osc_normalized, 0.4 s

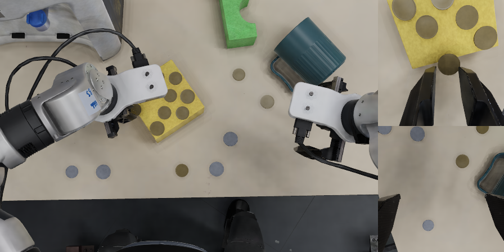R 276 -186 102, 9 42 -90, 98 -21 -1, 84. L 291 89 72, 6 -24 -97, -94 -35 3, 22. Camera 138 -15 852, 16 1 -99, 5 -100 0

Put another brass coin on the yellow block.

[0.000, 0.000, 0.000, 0.000, 0.000, 0.000, -1.00, 0.070, 0.012, -0.023, 0.010, 0.001, 0.011, 0.73]
